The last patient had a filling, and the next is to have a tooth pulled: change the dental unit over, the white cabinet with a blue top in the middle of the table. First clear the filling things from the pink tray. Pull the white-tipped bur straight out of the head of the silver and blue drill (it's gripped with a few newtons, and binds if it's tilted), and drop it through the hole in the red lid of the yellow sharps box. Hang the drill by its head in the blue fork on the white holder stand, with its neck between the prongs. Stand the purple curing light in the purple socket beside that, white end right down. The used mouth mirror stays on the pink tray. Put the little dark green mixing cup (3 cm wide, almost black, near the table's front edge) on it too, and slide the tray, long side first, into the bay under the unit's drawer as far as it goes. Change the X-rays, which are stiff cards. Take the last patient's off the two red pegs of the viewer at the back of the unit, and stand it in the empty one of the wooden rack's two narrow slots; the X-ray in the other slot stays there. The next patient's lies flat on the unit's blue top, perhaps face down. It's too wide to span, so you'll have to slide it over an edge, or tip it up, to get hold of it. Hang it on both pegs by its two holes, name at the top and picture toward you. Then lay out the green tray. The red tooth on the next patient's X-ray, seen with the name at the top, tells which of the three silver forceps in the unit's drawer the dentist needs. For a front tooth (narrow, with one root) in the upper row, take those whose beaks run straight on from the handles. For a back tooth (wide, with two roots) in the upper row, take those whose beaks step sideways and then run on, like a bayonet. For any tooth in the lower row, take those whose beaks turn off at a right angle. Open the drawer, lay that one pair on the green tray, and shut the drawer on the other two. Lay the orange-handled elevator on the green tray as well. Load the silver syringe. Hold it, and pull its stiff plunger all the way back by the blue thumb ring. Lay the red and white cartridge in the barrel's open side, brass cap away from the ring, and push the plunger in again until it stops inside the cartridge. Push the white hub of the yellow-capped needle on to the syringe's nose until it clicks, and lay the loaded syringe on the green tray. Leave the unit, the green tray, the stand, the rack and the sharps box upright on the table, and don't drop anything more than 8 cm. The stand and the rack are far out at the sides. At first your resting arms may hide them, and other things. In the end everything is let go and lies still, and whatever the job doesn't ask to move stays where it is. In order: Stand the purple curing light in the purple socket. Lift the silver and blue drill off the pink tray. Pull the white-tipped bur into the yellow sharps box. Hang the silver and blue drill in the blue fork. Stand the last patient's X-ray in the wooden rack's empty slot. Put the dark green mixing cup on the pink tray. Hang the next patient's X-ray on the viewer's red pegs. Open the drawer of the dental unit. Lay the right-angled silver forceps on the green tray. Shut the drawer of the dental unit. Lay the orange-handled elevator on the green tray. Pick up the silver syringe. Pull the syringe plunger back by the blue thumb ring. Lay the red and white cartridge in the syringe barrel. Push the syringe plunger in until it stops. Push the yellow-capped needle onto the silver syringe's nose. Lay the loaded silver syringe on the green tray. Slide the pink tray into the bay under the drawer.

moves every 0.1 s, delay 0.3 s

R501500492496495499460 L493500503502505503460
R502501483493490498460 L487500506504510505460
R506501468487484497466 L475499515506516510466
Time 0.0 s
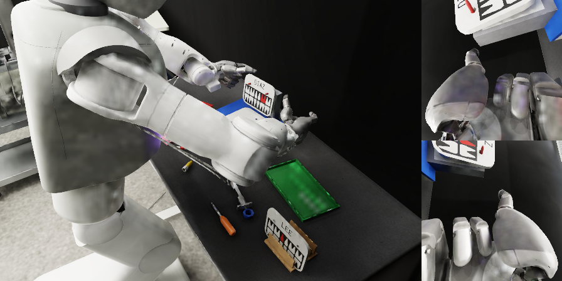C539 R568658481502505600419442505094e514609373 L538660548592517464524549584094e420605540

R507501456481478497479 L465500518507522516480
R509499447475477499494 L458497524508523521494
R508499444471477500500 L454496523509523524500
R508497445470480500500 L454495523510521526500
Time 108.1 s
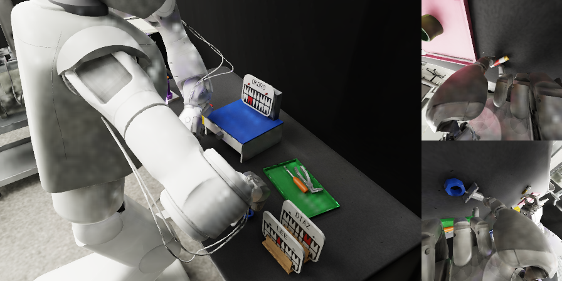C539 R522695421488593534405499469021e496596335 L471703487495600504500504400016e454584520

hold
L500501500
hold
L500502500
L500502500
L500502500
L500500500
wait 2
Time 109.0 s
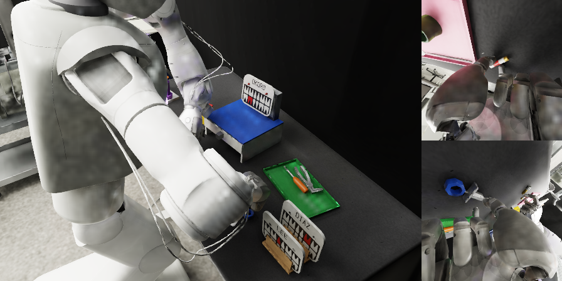C539 R522695421488593534405499469021e496596335 L471704487495600504500504400015e454584519

hold
hold
L500501500500500500486
L500501500500500500486
hold
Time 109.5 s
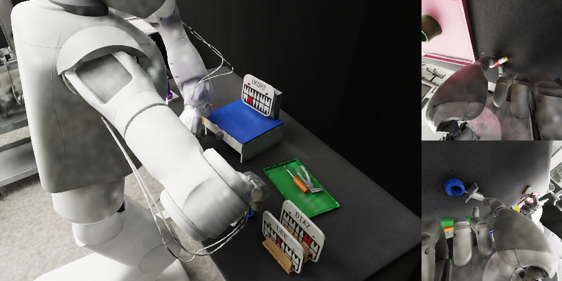C539 R522695421488593534405499469021e496596335 L471704487495600504500504400015e454584519

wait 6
L500491500499498500497
L501481500499495500497
L504486501497484498497
L505493501494474497497
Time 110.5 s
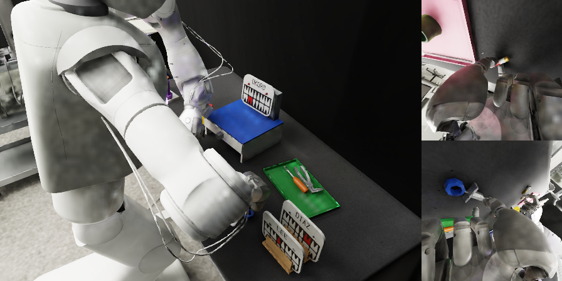C539 R522695421488593534405499469021e496596335 L471703487495600504501504400007e454584520

L505495503493463498497
L507496503492455498497
L507498504493453499497
L506500505495451501497
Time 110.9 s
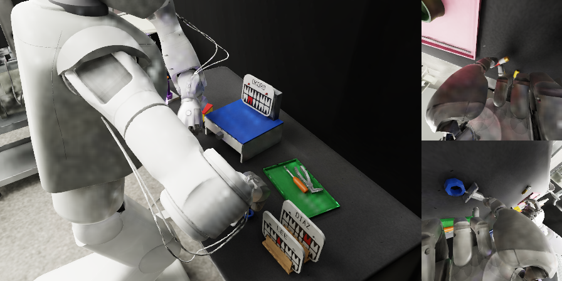C539 R522695421488593534405499469021e496596335 L473698487498600496531497405007e448580527

L505500507498451503497
L505500508501452505497
L504501509503457505497
L502502509503463506497
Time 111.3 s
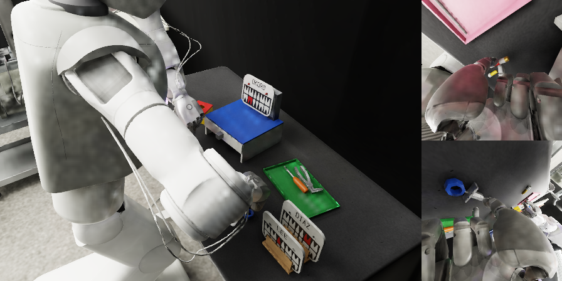C539 R522695421488593534405499469021e496596335 L476697488505599488582489444007e437581538

L501503507501469506497e489514504
L500504505500474505497e463532513
L498506505500481505497
L492512512500482505497e410577492
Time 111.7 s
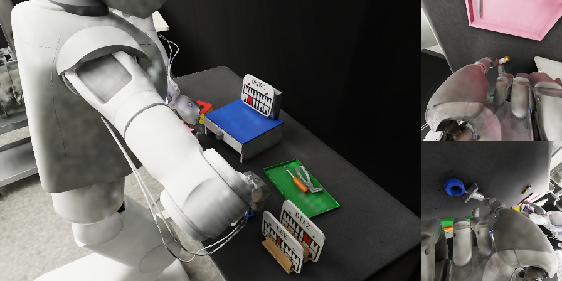C539 R522695421488593534405499469021e496596335 L479697491502600495599498513007e428587541

L490517512501488504497e442552486
L489522512501493504497e470529488
L493514502499498502497
L499502499
